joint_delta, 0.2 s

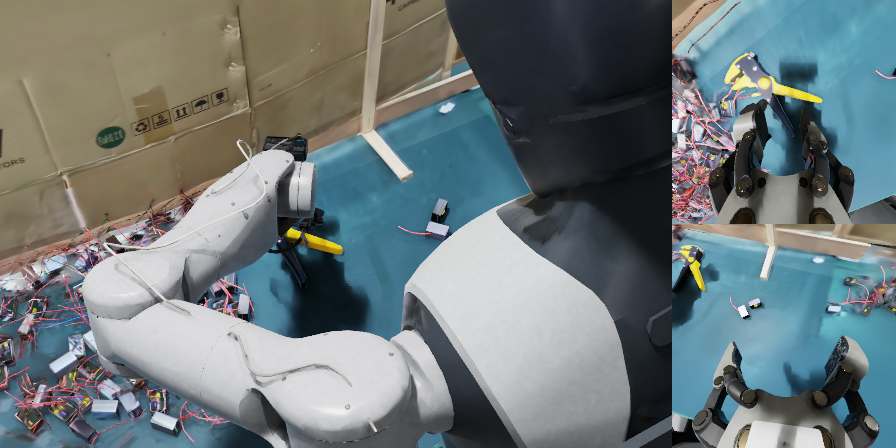R joints -109 -77 124 -132 -52 -28 62, 355 -349 169, 78 21 -60, 25 -97 -1, 121. L joints 9 -62 6 -84 6 24 -42, 512 51 91, 39 -26 -88, -54 -84 1, 40. Camera -280 410 1171, 55 -30 -78, -48 -88 0

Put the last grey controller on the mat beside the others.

L503524497511495487500499
